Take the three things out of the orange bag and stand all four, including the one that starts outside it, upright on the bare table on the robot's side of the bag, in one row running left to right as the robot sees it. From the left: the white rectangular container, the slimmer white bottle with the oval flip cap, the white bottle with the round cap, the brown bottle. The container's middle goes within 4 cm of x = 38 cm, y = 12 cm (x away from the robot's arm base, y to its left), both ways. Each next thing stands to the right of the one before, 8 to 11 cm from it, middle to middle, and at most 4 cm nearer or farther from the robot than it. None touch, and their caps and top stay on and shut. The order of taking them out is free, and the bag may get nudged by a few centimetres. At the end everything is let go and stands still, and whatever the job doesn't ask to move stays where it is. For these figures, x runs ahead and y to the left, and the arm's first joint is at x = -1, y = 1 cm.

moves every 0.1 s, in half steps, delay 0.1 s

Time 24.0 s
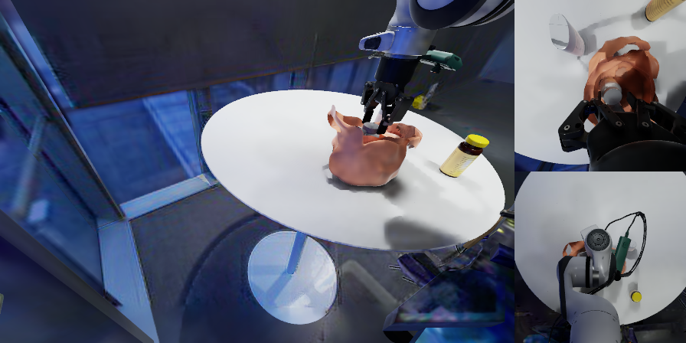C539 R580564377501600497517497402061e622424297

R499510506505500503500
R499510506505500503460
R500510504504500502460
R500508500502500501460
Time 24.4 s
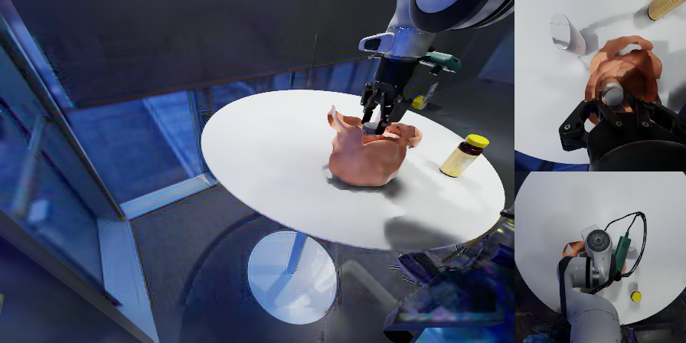C539 R580564377500600499517499402054e622424297

R500504500502500501460
R500502500502500501460
R500500500502500501460
R500500500500500500460
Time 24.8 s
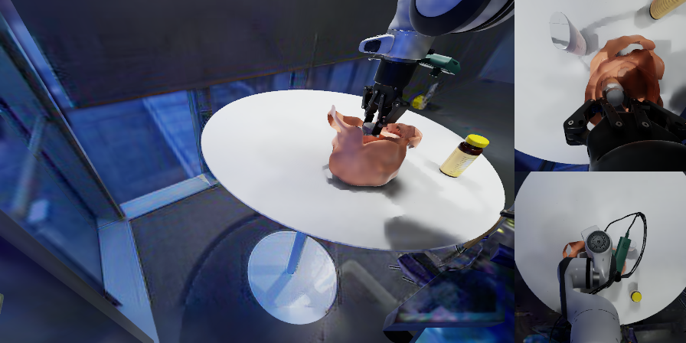C539 R580565378500600500517500402041e622424298

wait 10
R503486499
R506470501
R510448503
R514428503
R520394501
R522368498
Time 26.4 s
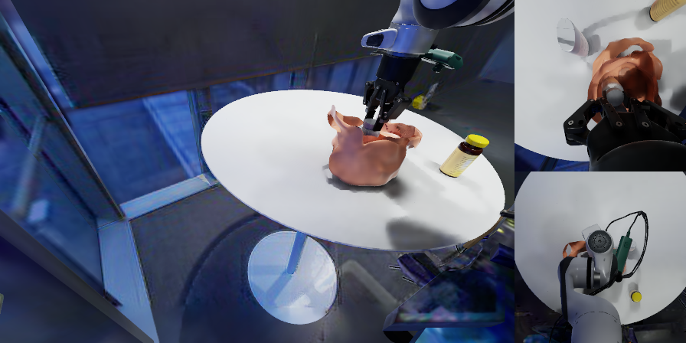C539 R580561379499600501517501401041e624423296

R522344493
R522330489
R547352459499512497490
R575382431497524496490
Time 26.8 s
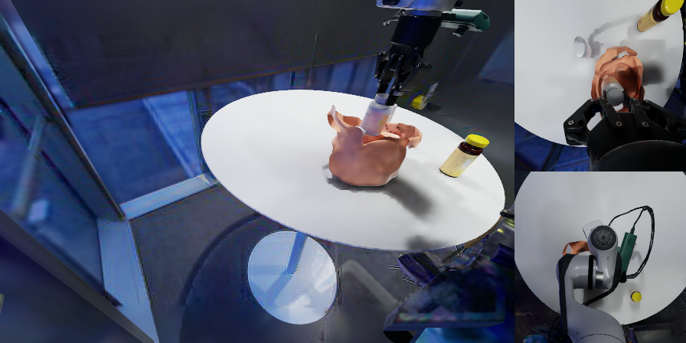C539 R582540379497600500517501401041e631416285

R605426402498542495490
R621458381498554495490
R626476370498562495490
R625480368500564496490
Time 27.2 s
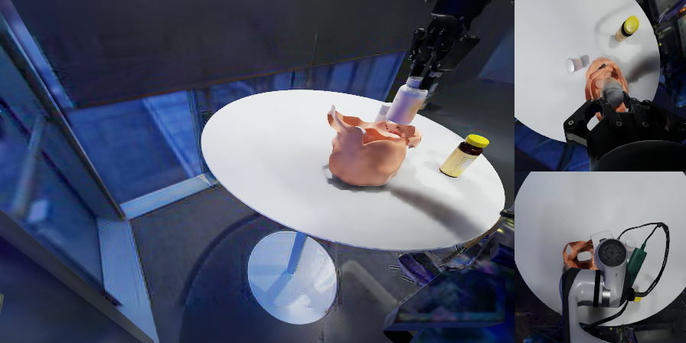C539 R593533368497600499499499400040e639412273

R615508378503566495490
R605534388503566495490
R578572417505562496490
R555602443505558496490
